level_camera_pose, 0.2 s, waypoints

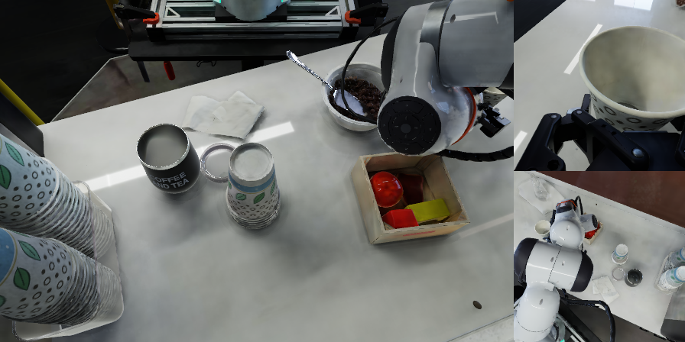R 392 486 398, 67 51 54, 63 1 -78, 77. Camera 532, -1 89 46, 100 2 0
R598621349567551554563501422077

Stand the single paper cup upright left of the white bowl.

R598621349567550554563500422078
